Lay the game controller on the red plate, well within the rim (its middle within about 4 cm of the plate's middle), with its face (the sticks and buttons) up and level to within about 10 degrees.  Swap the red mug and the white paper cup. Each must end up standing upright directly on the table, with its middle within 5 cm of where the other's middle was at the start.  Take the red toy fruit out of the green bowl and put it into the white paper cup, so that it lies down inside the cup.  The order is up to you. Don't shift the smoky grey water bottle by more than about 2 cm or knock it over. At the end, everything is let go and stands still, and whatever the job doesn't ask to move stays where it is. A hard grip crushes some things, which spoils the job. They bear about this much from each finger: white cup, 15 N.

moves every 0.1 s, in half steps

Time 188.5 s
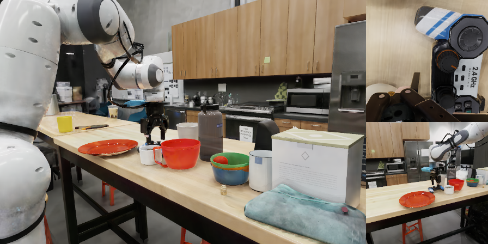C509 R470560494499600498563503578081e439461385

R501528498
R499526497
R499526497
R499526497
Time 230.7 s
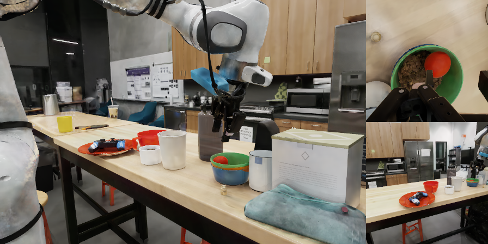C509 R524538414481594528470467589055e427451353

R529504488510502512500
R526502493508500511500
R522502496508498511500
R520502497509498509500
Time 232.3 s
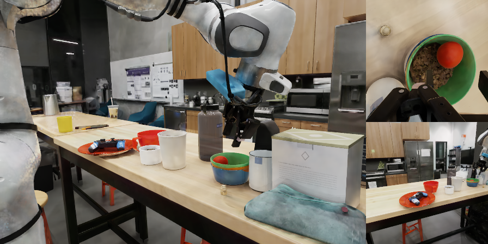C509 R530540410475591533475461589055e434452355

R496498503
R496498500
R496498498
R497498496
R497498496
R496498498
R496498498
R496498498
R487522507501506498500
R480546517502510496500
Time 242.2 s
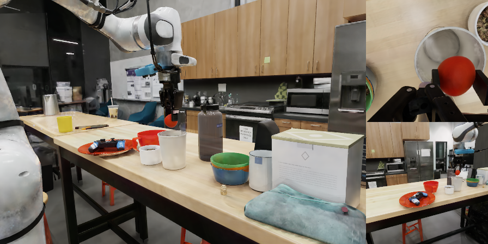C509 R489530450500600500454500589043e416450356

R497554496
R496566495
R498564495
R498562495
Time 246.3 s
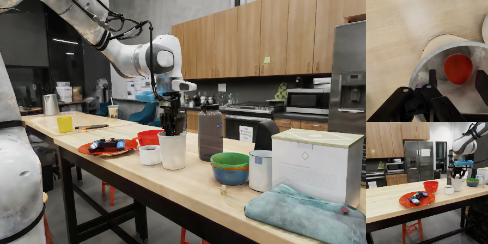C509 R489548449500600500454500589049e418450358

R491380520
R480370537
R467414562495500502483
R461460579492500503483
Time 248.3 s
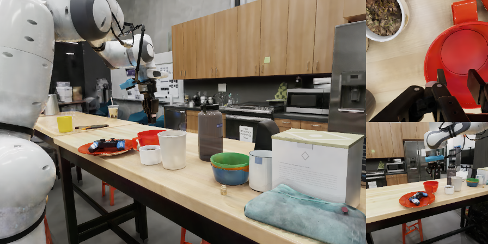C509 R467538497508599493454510588032e434461385

R474514588490500506500
R478514576492500507500
R480516571493502505500
R486514561493502505500
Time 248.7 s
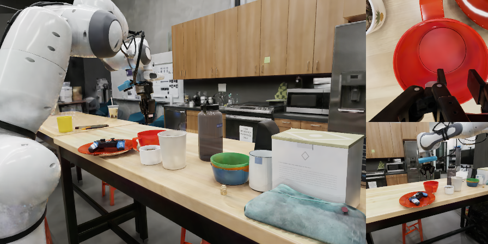C509 R462539508508599491453512588032e437468395

R488512553493502505500
R489510546493502505500
R493508539493502505500
R497508532493502505500
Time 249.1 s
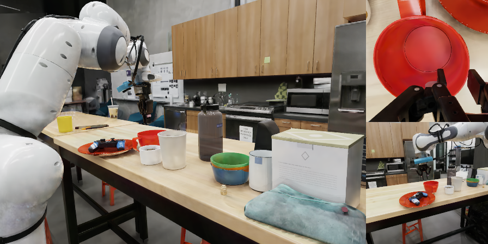C509 R460540514509599490453513588032e438473402

R498508526493502505500
R499508522494502506500
R499510520495502504500
R500510518495502504500
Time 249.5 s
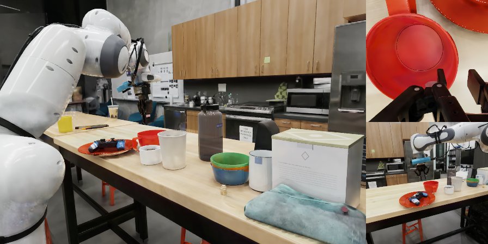C509 R459541517508599490453513587032e438477406

R501508512494502503500
R503508506494502503500
R505506503494502503500
R507506499495502504500
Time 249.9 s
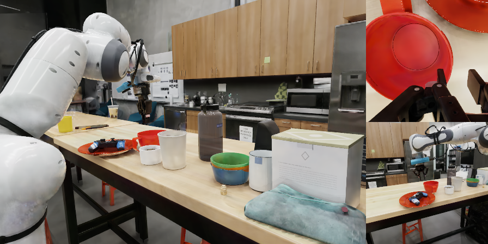C509 R458541519509599489453513587032e437479408

R506506497494502506500
R506506497494502506500
R504506497495502504500
R502506501
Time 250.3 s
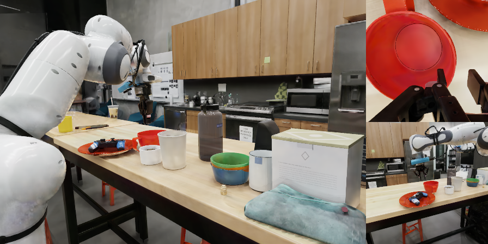C509 R459541518508599487455515588032e438481409

R497504501
R495500502
R496498500
R496496498
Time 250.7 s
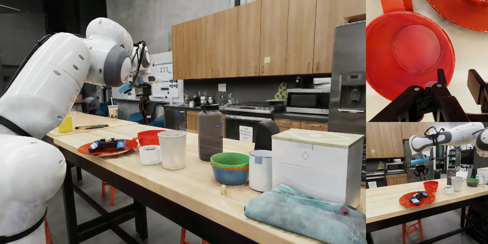C509 R459542519507599487455515588032e438482410

hold
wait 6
R503520495
R504538493
R502550492
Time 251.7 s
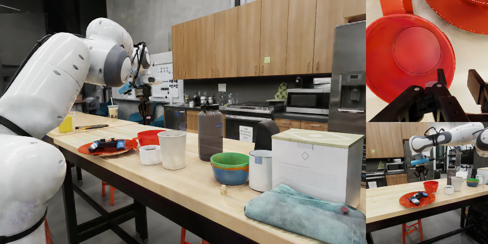C509 R459544518506599486454515588032e438482410

R503542495
R505538496
R505530496
R505528496
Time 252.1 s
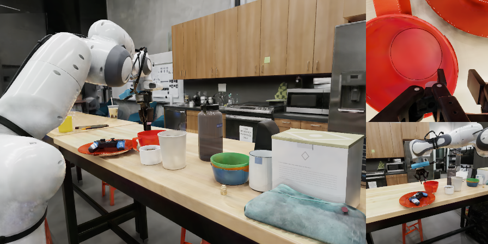C509 R459550518506599485454516587032e439482410

R503524495
R502522496
R502520496
R502520496
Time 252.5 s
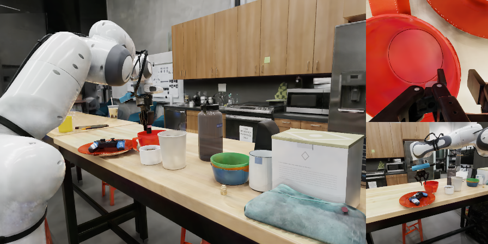C509 R459553517506599485454516587032e439481409

R502518496
R502512496505500498468
R501506498505500498468
R501502498505500498472
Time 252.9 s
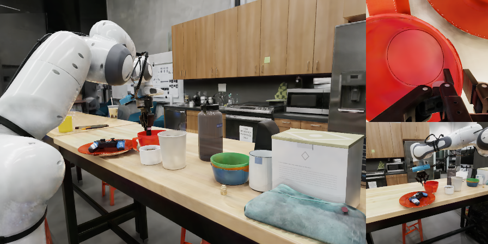C509 R460555517506599485453516587014e440481408

R500500500505500498481
R500500500505500498491
hold
hold
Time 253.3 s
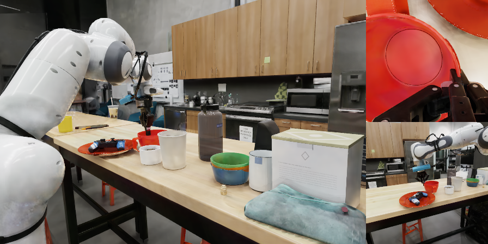C509 R460555517507599487453515587003e439480407

hold
hold
hold
hold
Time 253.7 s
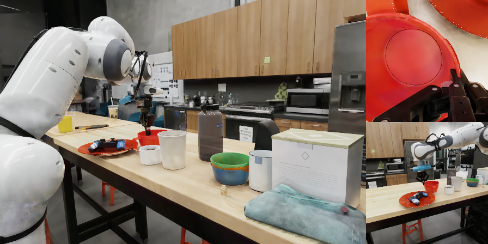C509 R460555517507599488453514587003e439479407

hold
hold
hold
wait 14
R514466499498498499497
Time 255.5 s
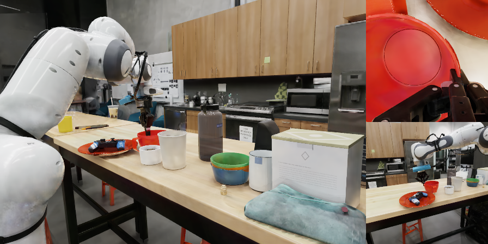C509 R459555517507599487454514587003e440479407

R525430495498494499496
R554434488500486500496
R577446482500476500497
R590468475500470500496
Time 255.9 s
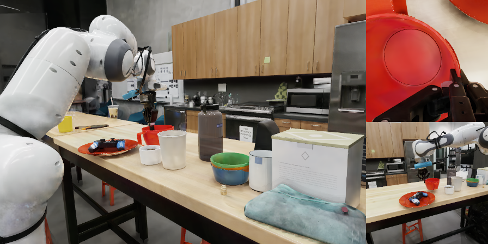C509 R466550516507599488450514586003e441479406

R596480469498468499496
R596484467498466499497
R588484470499466497496
R587486472501466498497
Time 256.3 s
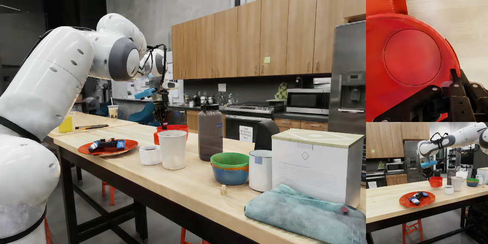C509 R480549511507599487440514578003e445479404

R580488477502468496497
R572488479502470496497
R555490486503476495497
R542498488503480495497
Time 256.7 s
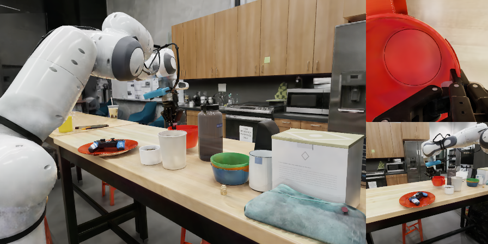C509 R490550508507599488432514572003e449479402

R533506493503482495497
R529508493503484495497
R523504494503486495497
R518504496503488495497
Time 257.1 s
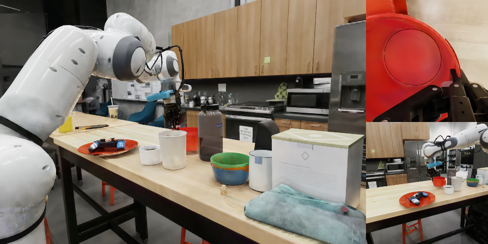C509 R492552508508599488429514569003e450479402

R515504497503490495497
R513504498503490495496
R513506498503492495497
R513506498503492495497
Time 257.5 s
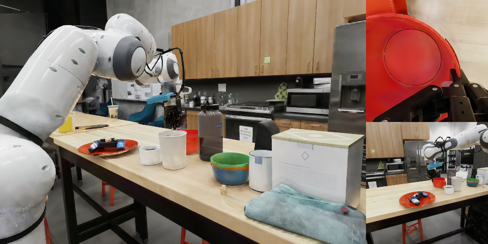C509 R492555508508599488429514569003e450479402

R513502498503492495497
R513500498503492495497
R513500498503492495497
R514500496503492495529
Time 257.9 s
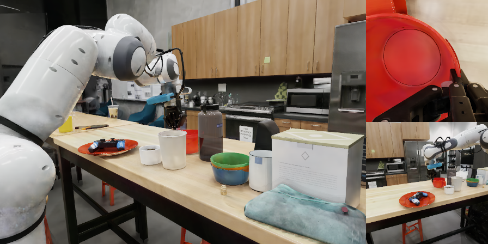C509 R492555508508599489429514569004e450479402

R514500496503492495529
R512498495502492496526
R510492494502494496517
R506486494502496496508
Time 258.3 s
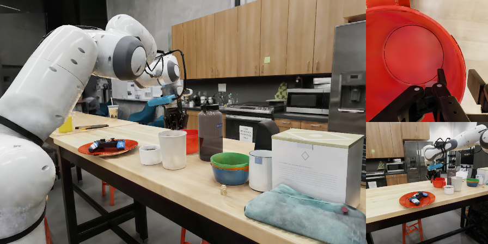C509 R494557508509599490427514567032e450479401

R501486494
R498488495
R497494496
hold
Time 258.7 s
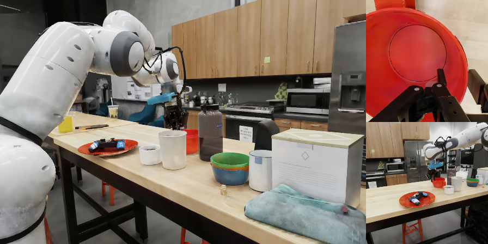C509 R494554507511599490427515566032e449477400

R499504502
R498506504
R500504504
R500502504
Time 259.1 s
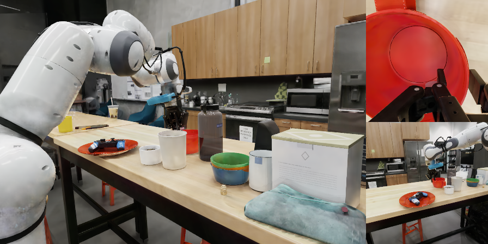C509 R494555507511599490427515566032e449477400

R500502504
R500502504
R500502504
R500502504
R500502504
R498502504
R498502504
R498502504
R498500504
R500500504
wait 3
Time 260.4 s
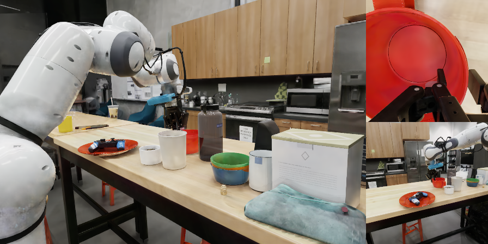C509 R494555507511599491427514567032e449477400

hold
hold
hold
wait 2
R492462503
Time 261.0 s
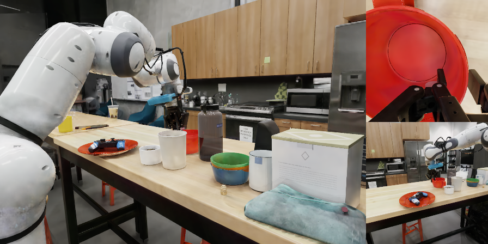C509 R494555508511599491427514567032e449477400

R488424505
R485392508497500501540
R483374507497500501540
R486406504497498501540
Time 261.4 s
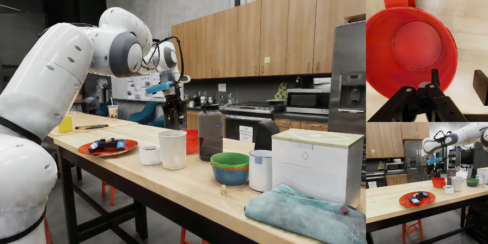C509 R493543509511599491428514568044e448477401

R493448501497498501540
R498484499496498503536
R502504496495498502527
R504508497495498502518
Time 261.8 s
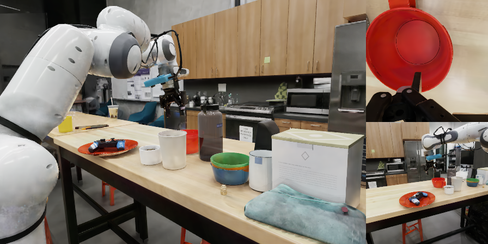C509 R492536510510599491428514568084e447478402

R502504496497498501509
R502500496
R503496495
R503494495
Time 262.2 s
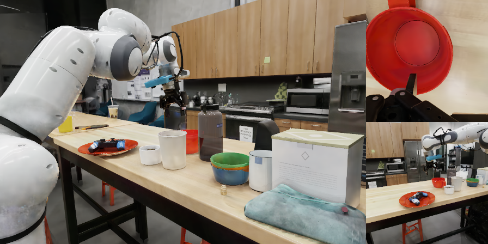C509 R492537510510599490427514567089e447479403

R500496496
R500496496
R500498496
R500498496
R500498496
R500498496
R499498497
R499498497
hold
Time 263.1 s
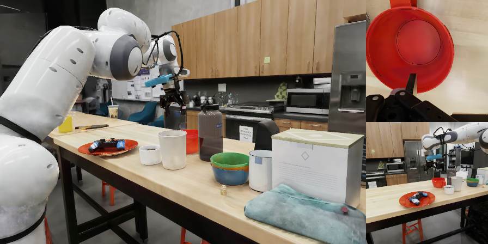C509 R492536510510599491427514567089e447479403

R499500497
R499502497
R499502497
R499502497
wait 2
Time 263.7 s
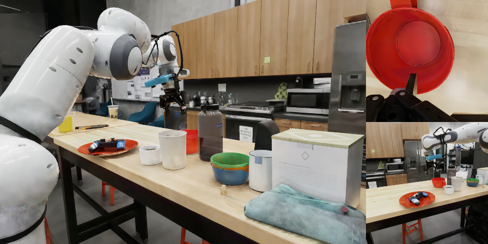C509 R492536509510599490427514567089e447479403

done
